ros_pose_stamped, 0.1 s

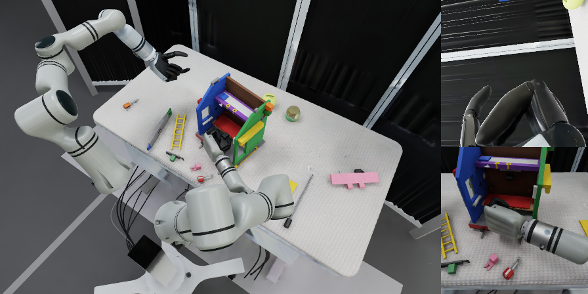R 414 16 61, 86 -5 -51, 3 100 -5, 17, tips -15 99 106, -32 116 132, -29 87 77, -41 86 60, -60 81 54. L 518 271 235, 87 -49 7, 12 7 -99, 69, tips 22 82 125, 43 139 142, 36 84 80, 48 85 63, 64 81 53. Camera -136 -338 976, 46 31 -83, 57 -82 0
right_pose: {position: {x: 0.4145, y: 0.0157, z: 0.0610}, orientation: {x: 0.002, y: 0.869, z: -0.030, w: 0.494}}
right_gripper: {position: 0.0172}
right_thumb: {thumb_x: -0.0149, thumb_y: 0.0986, thumb_z: 0.1060}
right_index: {index_x: -0.0319, index_y: 0.1155, index_z: 0.1323}
right_middle: {middle_x: -0.0286, middle_y: 0.0868, middle_z: 0.0774}
right_ring: {ring_x: -0.0409, ring_y: 0.0862, ring_z: 0.0600}
right_little: {little_x: -0.0598, little_y: 0.0808, little_z: 0.0542}
left_pose: {position: {x: 0.5176, y: 0.2709, z: 0.2347}, orientation: {x: -0.308, y: 0.609, z: -0.607, w: 0.408}}
left_gripper: {position: 0.0690}
left_thumb: {thumb_x: 0.0217, thumb_y: 0.0824, thumb_z: 0.1255}
left_index: {index_x: 0.0425, index_y: 0.1388, index_z: 0.1416}
left_middle: {middle_x: 0.0356, middle_y: 0.0845, middle_z: 0.0805}
left_ring: {ring_x: 0.0485, ring_y: 0.0852, ring_z: 0.0632}
left_little: {little_x: 0.0640, little_y: 0.0808, little_z: 0.0530}

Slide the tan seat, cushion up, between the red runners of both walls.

right_pose: {position: {x: 0.4222, y: 0.0143, z: 0.0620}, orientation: {x: 0.002, y: 0.868, z: -0.031, w: 0.495}}
right_gripper: {position: 0.0000}
right_thumb: {thumb_x: -0.0149, thumb_y: 0.0985, thumb_z: 0.1064}
right_middle: {middle_x: -0.0286, middle_y: 0.0868, middle_z: 0.0773}
left_pose: {position: {x: 0.5177, y: 0.2709, z: 0.2349}, orientation: {x: -0.309, y: 0.609, z: -0.607, w: 0.408}}
left_gripper: {position: 0.0749}
left_thumb: {thumb_x: 0.0217, thumb_y: 0.0825, thumb_z: 0.1254}
left_index: {index_x: 0.0425, index_y: 0.1382, index_z: 0.1416}
left_little: {little_x: 0.0641, little_y: 0.0808, little_z: 0.0531}
